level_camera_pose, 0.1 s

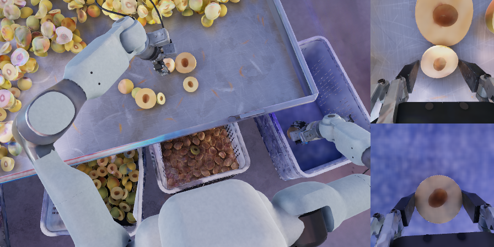R 515 1391 347, -15 97 17, -35 -21 91, 68. L -65 1016 515, 31 94 17, 22 10 -97, 62. Camera 1438, 0 96 27, 100 0 0
R629848337485597517465479591068 L484754379531594517522510403062

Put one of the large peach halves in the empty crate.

R629850338485597517465478591067 L485756379531594517522510403056
